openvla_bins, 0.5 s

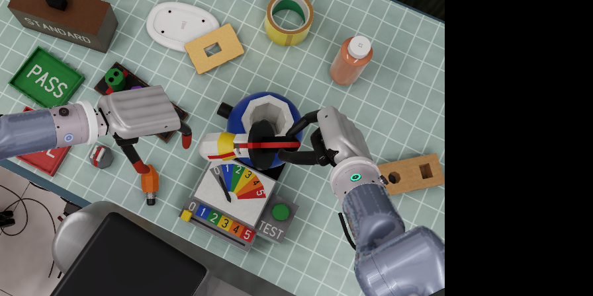R 95 -7 811, -82 -2 57, 40 -74 54, 25, tips -13 73 144, -28 112 143, -27 76 81, -46 83 80, -63 89 75. L -91 10 868, 37 71 60, 84 -52 11, 63, tips 14 52 146, 28 130 144, 26 80 79, 43 81 74, 61 89 69. Camera 1109, 0 -22 -98

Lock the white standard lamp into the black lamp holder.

124 108 124 139 177 83 0 128 128 128 128 129 128 128 128 128 128 128 128 128 128 128 117 140 140 169 103 179 158 128 128 128 128 128 128 128 128 128 128 128 128 128 128 128
